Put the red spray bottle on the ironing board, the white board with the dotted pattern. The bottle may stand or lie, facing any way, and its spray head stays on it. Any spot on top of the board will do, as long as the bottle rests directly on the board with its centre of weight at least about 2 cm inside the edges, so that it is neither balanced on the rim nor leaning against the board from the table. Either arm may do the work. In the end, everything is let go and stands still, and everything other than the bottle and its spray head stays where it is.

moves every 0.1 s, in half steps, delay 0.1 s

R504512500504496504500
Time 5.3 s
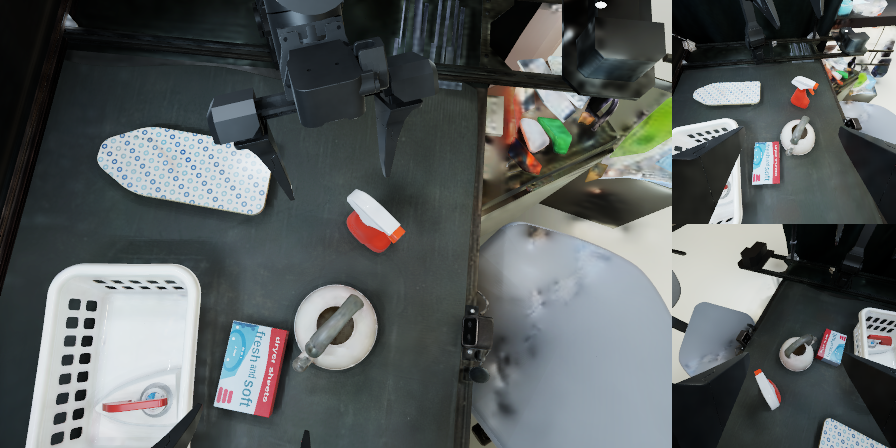C577 R505607285515566427402500480086 L485605233517564575598496481086

R510546501515486513500
R520588504531472525500
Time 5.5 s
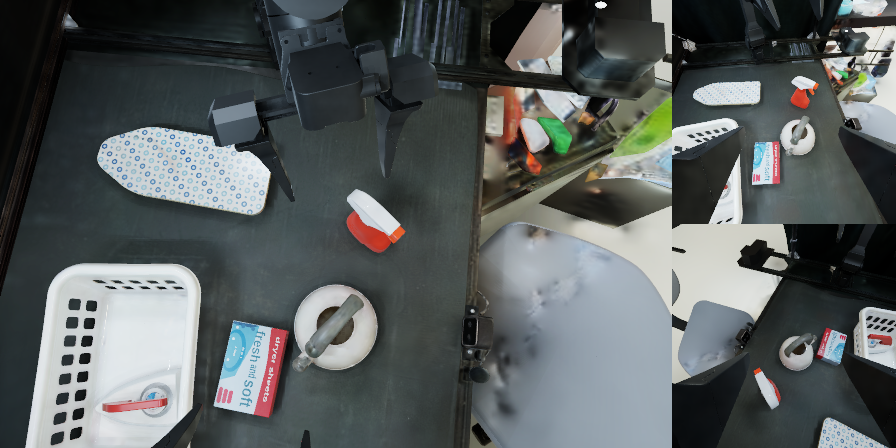C577 R506610285515570430403498477086 L485605233517564575598496481086

R527622513543458532500
R529634525551450531500
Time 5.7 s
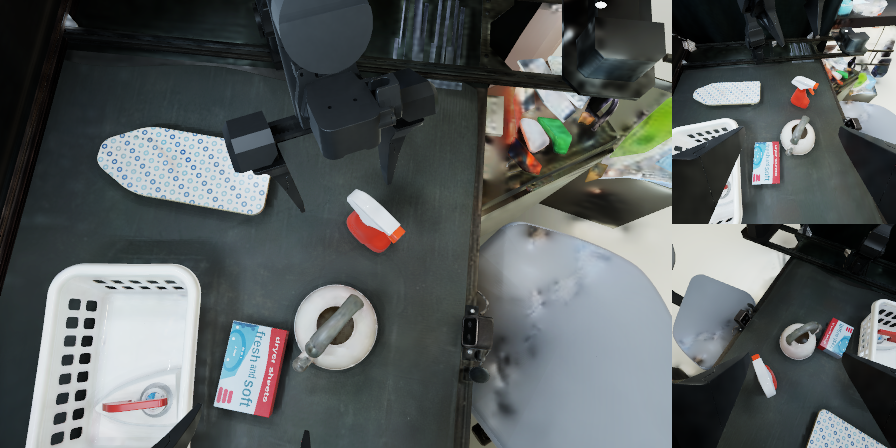C577 R508622287516581443408492462086 L485605233517564575598496481086

R526628536551448527500
R520612542548450521500
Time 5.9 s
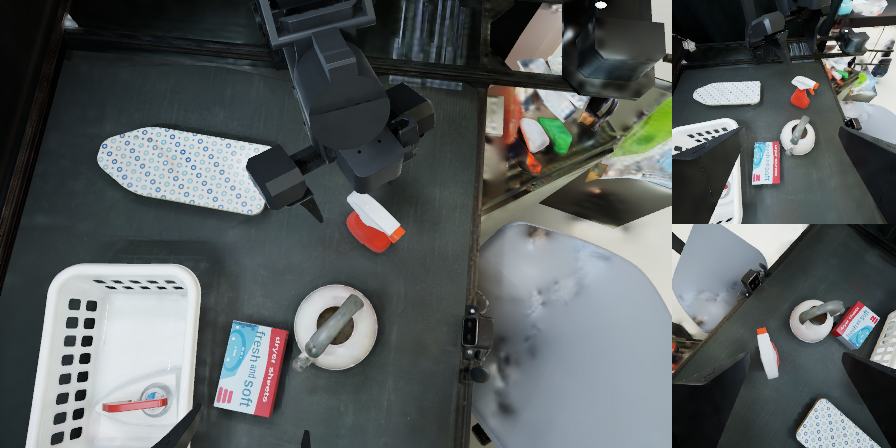C577 R510635292516591463417492445086 L485605233517564575598496481086

R516584541538458514500
R509550527525474508500
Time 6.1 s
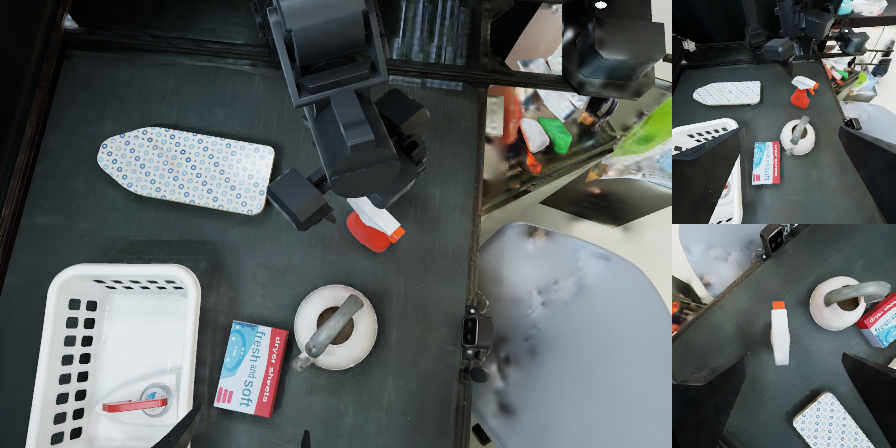C577 R511644297516597480427498431086 L485605233517564575598496481086

R503520510510490503500
hold
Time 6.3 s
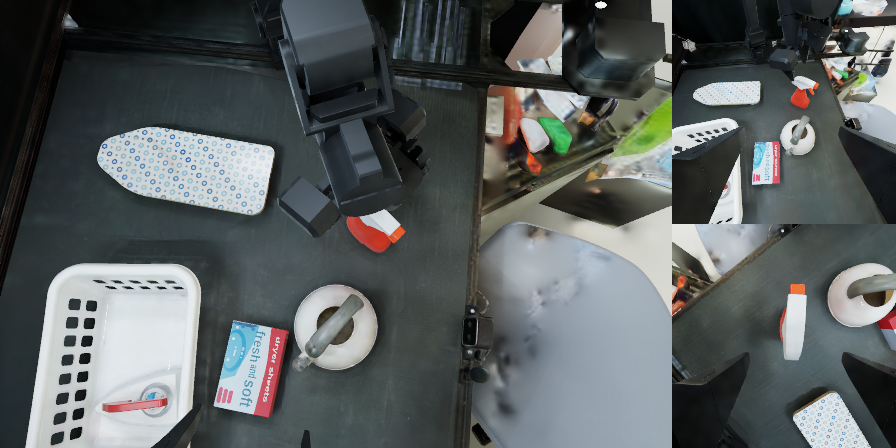C577 R511646298516598485430500428086 L485605233517564575598496481086

hold
hold
